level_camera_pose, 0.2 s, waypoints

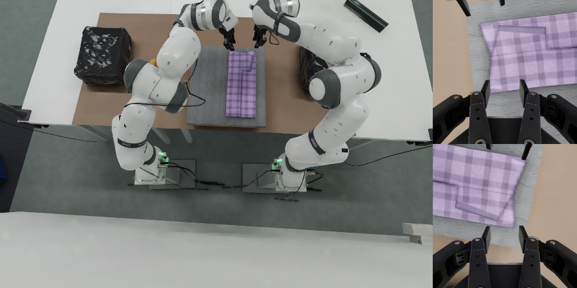R 207 918 796, -13 99 -2, -12 1 99, 45. L 85 927 786, 34 94 -6, -16 0 -99, 46. Camera 1101, 0 97 25, 100 0 0
R552730449487599498488501599045 L521732446534594494484500401046

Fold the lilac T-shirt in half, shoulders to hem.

R552730451490600499483500599045 L524730446535593493477501403045
